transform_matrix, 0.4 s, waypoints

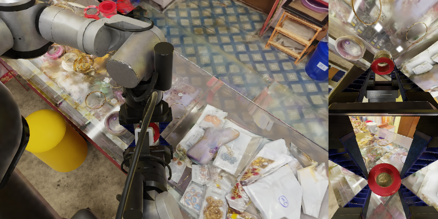R 319 12 11, 60 60 -53, 71 -71 0, 64. L 321 15 55, -8 -8 -99, 71 -71 -1, 69. Camera 151 -191 697, 35 30 -89, 65 -76 0
right matrix: 0.379 0.706 0.598 0.319 0.374 -0.708 0.599 0.012 0.846 -0.003 -0.533 0.011; gripper: 0.064
left matrix: 0.704 0.705 -0.084 0.321 0.701 -0.709 -0.076 0.015 -0.113 -0.006 -0.994 0.055; gripper: 0.069

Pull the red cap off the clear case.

right matrix: 0.379 0.705 0.599 0.319 0.375 -0.709 0.598 0.011 0.846 -0.002 -0.533 0.012; gripper: 0.088
left matrix: 0.703 0.707 -0.080 0.329 0.703 -0.708 -0.075 0.028 -0.110 -0.003 -0.994 0.079; gripper: 0.059
